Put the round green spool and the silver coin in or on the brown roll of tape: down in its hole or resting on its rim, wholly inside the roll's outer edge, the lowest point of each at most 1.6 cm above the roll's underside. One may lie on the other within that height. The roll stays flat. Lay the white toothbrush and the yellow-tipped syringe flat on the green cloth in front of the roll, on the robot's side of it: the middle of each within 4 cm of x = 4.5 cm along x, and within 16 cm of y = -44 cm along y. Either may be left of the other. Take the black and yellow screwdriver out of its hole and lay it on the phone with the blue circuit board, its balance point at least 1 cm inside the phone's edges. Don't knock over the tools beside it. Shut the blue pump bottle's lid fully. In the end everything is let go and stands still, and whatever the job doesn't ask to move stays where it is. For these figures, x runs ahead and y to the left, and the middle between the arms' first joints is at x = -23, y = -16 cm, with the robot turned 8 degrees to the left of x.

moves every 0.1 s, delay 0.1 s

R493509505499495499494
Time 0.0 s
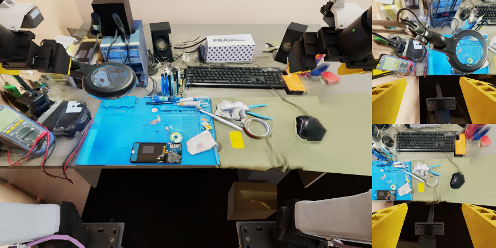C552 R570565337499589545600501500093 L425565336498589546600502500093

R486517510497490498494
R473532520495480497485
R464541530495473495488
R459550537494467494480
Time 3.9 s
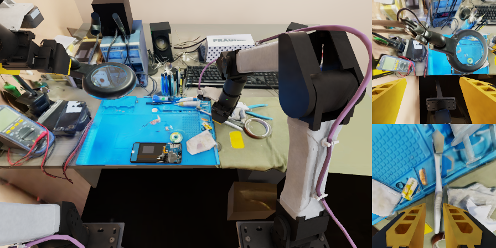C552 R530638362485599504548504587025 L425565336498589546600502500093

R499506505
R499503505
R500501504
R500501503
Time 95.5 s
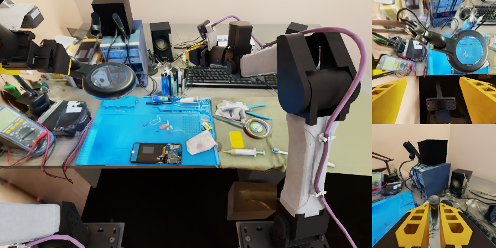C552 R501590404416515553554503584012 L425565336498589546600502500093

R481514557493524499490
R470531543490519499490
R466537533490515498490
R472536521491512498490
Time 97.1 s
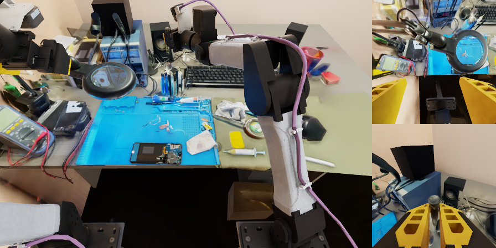C552 R482588420430518570571505570012 L425565336498589546600502500093

R498512504
R499499502
R499492501
R500492501
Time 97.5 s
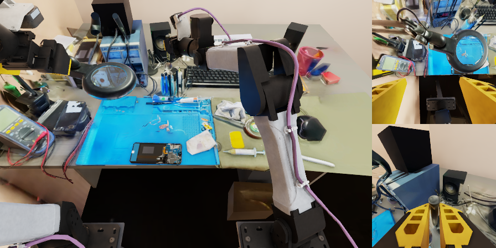C552 R482594421432521571573507568012 L425565336498589546600502500093

R500495500
R500496500
R500497500
R500497499
R500497499
R500497500
R500497500
R500497497
R501497494
R500497491502500500490
R501497488
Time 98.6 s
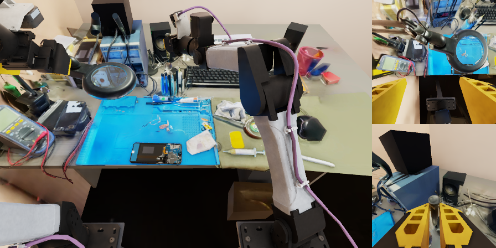C552 R482593421432520571573506568012 L425565336498589546600502500093

R501493486
R501483487503500501490
R501472488505500501490
R502468489506501502490
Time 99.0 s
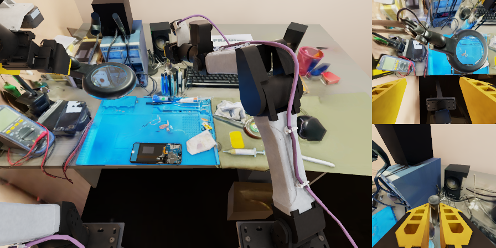C552 R481599419432523570573508568012 L425565336498589546600502500093

R502470488505501501490
R501475487504500501490
R500479487503500501490
R500480487
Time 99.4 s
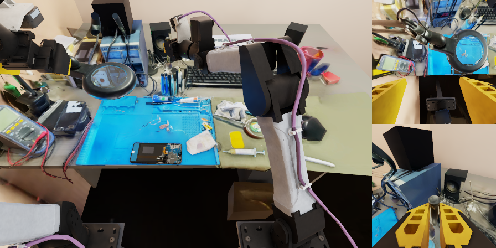C552 R482595417433521571573507568012 L425565336498589546600502500093

R500480487
R500480486
R500479486
R500479486
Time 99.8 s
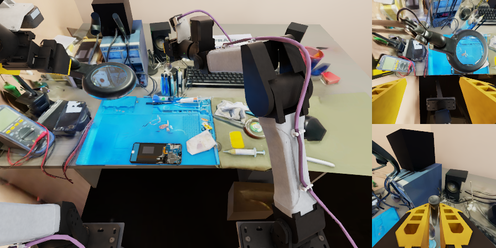C552 R482593415433521571573506568012 L425565336498589546600502500093

R500479486
R500480486
R500481486
R500481486
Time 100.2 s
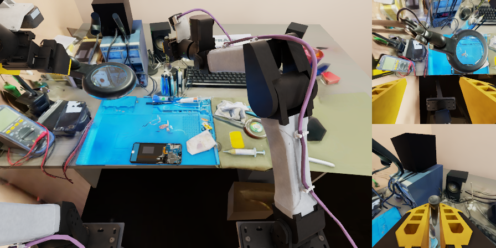C552 R481592413433521571573506568012 L425565336498589546600502500093

R500482485
R500482485
R500483485
R500484485
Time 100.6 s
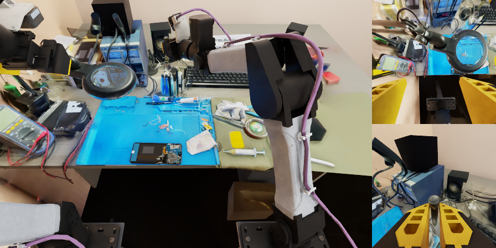C552 R481591411432521571573506568012 L425565336498589546600502500093

R500485485
R501485485
R501485485
R501486485
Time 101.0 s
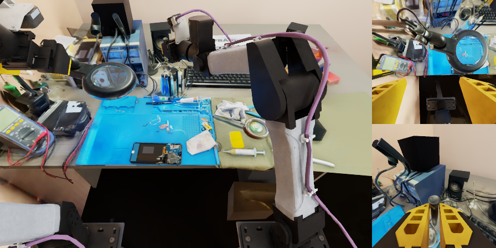C552 R481590409433521571573506568012 L425565336498589546600502500093

R501486485
R500489484
R500491483
R499493482
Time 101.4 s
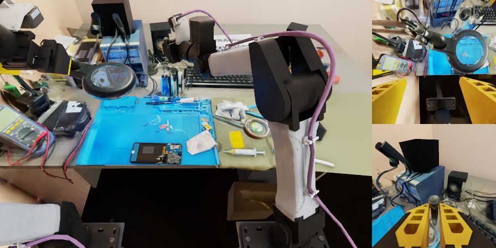C552 R482589407434519572574505567012 L425565336498589546600502500093

R499493483
R498493484
R499491488
R499488491
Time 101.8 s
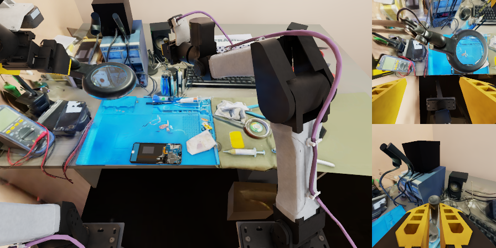C552 R481589405433519572574505567012 L425565336498589546600502500093

R500488496
R499487499
R499486502
R500489505
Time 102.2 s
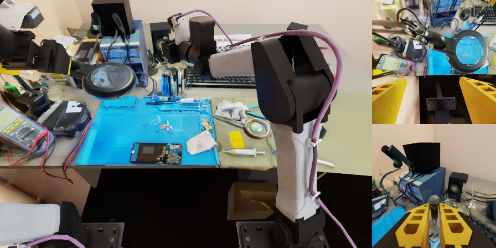C552 R481587405433517572574504567012 L425565336498589546600502500093

R500496502
R501504500496499499490
R502510499495499498490
R502510499495499498490
